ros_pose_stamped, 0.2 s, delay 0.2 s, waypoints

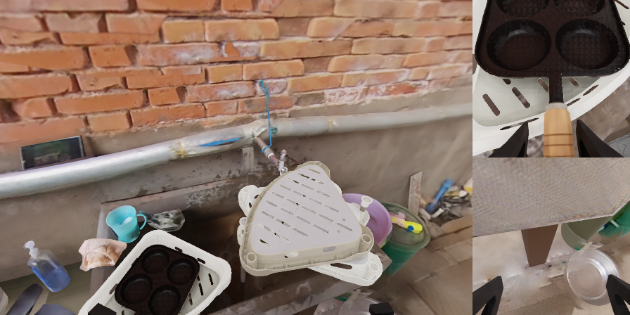R 387 -298 22, 80 -5 -59, 3 -99 14, 89. L 334 301 128, 69 -23 -69, -37 -93 -7, 42. Base. Camera 152 58 737, 81 -2 -59, -2 -100 1
right_pose: {position: {x: 0.3874, y: -0.2982, z: 0.0223}, orientation: {x: 0.891, y: 0.046, z: 0.449, w: 0.053}}
right_gripper: {position: 0.0891}
left_pose: {position: {x: 0.3337, y: 0.3015, z: 0.1283}, orientation: {x: 0.900, y: -0.187, z: 0.392, w: 0.044}}
left_gripper: {position: 0.0423}
base: {forward: 0.0000, left: 0.0000, turn_left: 0.000}

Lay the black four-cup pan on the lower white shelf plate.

right_pose: {position: {x: 0.3877, y: -0.2978, z: 0.0231}, orientation: {x: 0.891, y: 0.047, z: 0.448, w: 0.054}}
left_pose: {position: {x: 0.3393, y: 0.2982, z: 0.1370}, orientation: {x: 0.892, y: -0.188, z: 0.409, w: 0.046}}
left_gripper: {position: 0.0504}
